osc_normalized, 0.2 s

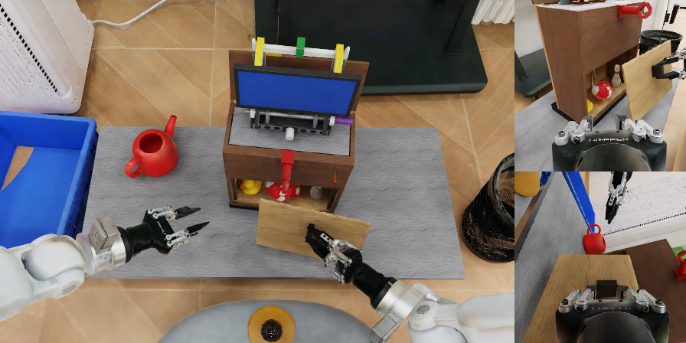R 373 -83 311, 68 71 -18, 30 -4 95, 32. L 409 144 325, 47 -73 -50, -84 -55 1, 35. Camera 84 27 1233, 43 0 -90, 0 -100 0

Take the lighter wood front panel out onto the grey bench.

[-0.087, -0.158, 0.020, 0.010, 0.124, -0.090, 1.00, 0.000, 0.000, 0.000, 0.000, 0.000, 0.000, 0.30]
